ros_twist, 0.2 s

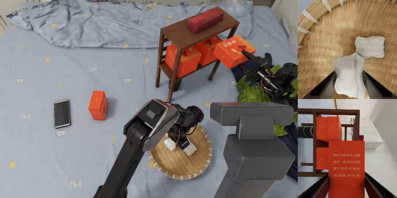R 523 -208 332, 87 49 1, -2 0 100, 49. L 289 52 60, 4 3 -100, -82 -57 -5, 44. Camera 0 194 876, 53 -4 -85, -4 -100 2

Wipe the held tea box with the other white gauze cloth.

right_twist: {linear: {x: 0.000, y: 0.003, z: 0.003}, angular: {x: 0.00, y: 0.00, z: 0.00}}
right_gripper: {position: 0.005}
left_twist: {linear: {x: 0.000, y: 0.001, z: -0.038}, angular: {x: 0.01, y: 0.01, z: 0.00}}
left_gripper: {position: 0.000}
